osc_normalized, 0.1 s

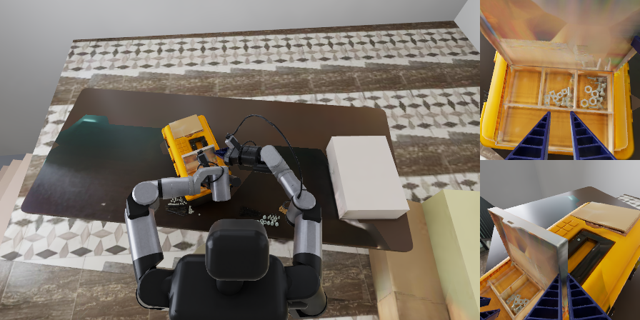R 603 88 283, 33 89 -30, 92 -38 -11, 8. L 504 125 246, 56 31 -77, 48 -88 0, 24. Camera -93 -38 1390, 51 1 -86, 0 -100 -1

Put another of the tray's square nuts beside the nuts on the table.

[0.000, 0.000, 0.000, 0.000, 0.000, 0.000, 0.94, 0.002, -0.004, 0.003, -0.004, -0.004, 0.004, 0.55]
